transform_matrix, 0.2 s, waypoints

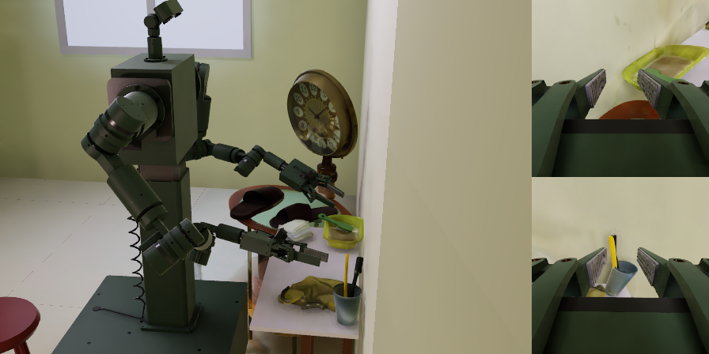R 513 -367 167, 93 -36 -5, -34 -90 26, 48. L 562 169 121, 84 -43 -34, -54 -76 -37, 51. Camera 518 -1775 908, -10 93 -34, 99 10 0
right matrix: 0.142 -0.339 0.930 0.513 0.224 -0.904 -0.364 -0.367 0.964 0.260 -0.052 0.167; gripper: 0.048
left matrix: 0.098 -0.539 0.837 0.562 -0.492 -0.757 -0.430 0.169 0.865 -0.369 -0.339 0.121; gripper: 0.051

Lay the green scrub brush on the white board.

right matrix: 0.141 -0.340 0.930 0.513 0.223 -0.904 -0.364 -0.368 0.965 0.258 -0.052 0.167; gripper: 0.050
left matrix: 0.110 -0.535 0.838 0.564 -0.483 -0.765 -0.426 0.168 0.869 -0.358 -0.342 0.120; gripper: 0.052
